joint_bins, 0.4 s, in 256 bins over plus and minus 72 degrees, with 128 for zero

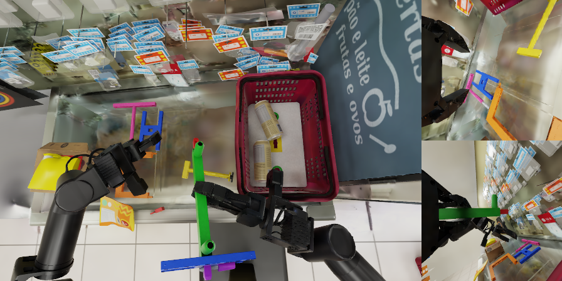R joints 8 -32 31 -124 -139 27 -6, 302 93 359, 35 92 18, -34 31 -89, 29. L joints -11 48 -8 -103 -86 -49 -43, 507 328 139, 61 -6 -79, -18 96 -21, 103. Camera 296 -6 882, 24 12 -96, -1 -99 -13

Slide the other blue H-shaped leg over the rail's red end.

128 128 128 128 128 128 128 0 115 129 102 154 82 140 171 255
